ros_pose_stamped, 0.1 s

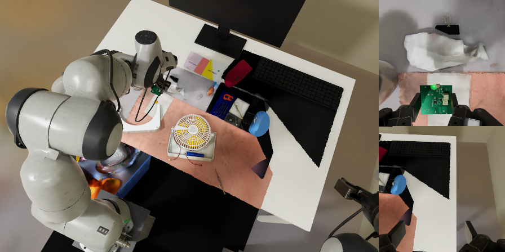R 353 -367 406, 52 -2 -86, -1 -100 2, 88. L 559 356 78, 0 0 -100, -8 -100 0, 47. Camera 115 20 1102, 31 13 -94, 38 -92 0
right_pose: {position: {x: 0.3530, y: -0.3670, z: 0.4059}, orientation: {x: 0.963, y: -0.002, z: 0.268, w: 0.012}}
right_gripper: {position: 0.0878}
left_pose: {position: {x: 0.5590, y: 0.3561, z: 0.0776}, orientation: {x: 0.999, y: -0.038, z: -0.002, w: 0.000}}
left_gripper: {position: 0.0475}

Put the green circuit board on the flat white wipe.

right_pose: {position: {x: 0.3506, y: -0.3561, z: 0.3975}, orientation: {x: 0.965, y: 0.007, z: 0.261, w: 0.011}}
left_pose: {position: {x: 0.5603, y: 0.3564, z: 0.0689}, orientation: {x: 0.999, y: -0.038, z: -0.002, w: 0.000}}
left_gripper: {position: 0.0072}
